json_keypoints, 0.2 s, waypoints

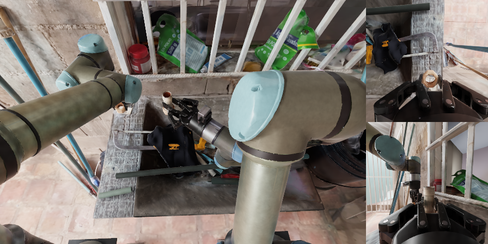R 498 29 219, 65 76 0, 76 -65 0, 32. L 569 249 106, -1 1 -100, 1 100 1, 46. Camera 80 -1 757, 53 -3 -85, -3 -100 1
{"right": {"points": [419.4, -62.2, 218.6, 477.9, 45.8, 218.8, 517.5, 11.7, 218.9]}, "left": {"points": [570.4, 248.4, 225.6, 569.5, 281.9, 105.8, 569.0, 216.3, 105.5]}}

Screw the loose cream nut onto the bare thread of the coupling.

{"right": {"points": [419.6, -62.1, 218.4, 490.2, 35.5, 218.7, 505.7, 22.2, 218.8]}, "left": {"points": [565.5, 232.6, 289.9, 566.2, 245.9, 170.0, 564.7, 220.8, 169.9]}}
